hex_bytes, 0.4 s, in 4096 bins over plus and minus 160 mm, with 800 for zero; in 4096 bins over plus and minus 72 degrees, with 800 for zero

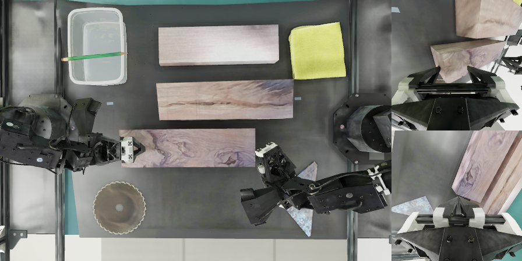R 151 733 -94, -31 94 15, -40 -27 88, 0. L -186 753 -50, 55 84 1, 84 -55 1, 78. Camera 857, -2 100 -1, 100 2 0

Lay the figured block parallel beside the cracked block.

8496E07A5759773AEBFFF7FB81A82080980780301C
